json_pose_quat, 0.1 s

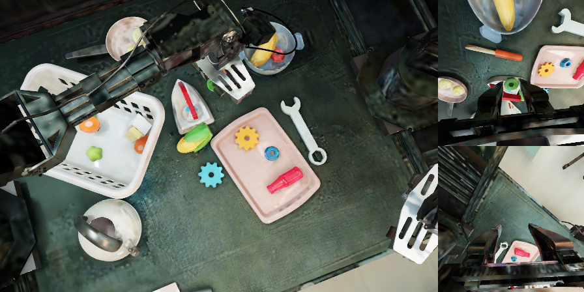R -229 -290 116, -12 -13 -98, -62 79 -3, 62. L 125 -71 82, 0 1 -100, -94 -33 0, 32. Camera -107 6 701, 17 -6 -98, -35 -94 0
{"right": {"position": [-0.229, -0.290, 0.116], "rotation": [0.078, 0.324, -0.942, 0.040], "gripper": 0.062}, "left": {"position": [0.125, -0.071, 0.082], "rotation": [0.001, -0.815, 0.579, 0.003], "gripper": 0.032}}

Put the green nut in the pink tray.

{"right": {"position": [-0.229, -0.290, 0.115], "gripper": 0.063}, "left": {"position": [0.085, -0.074, 0.083], "rotation": [0.008, -0.823, 0.568, 0.006], "gripper": 0.016}}
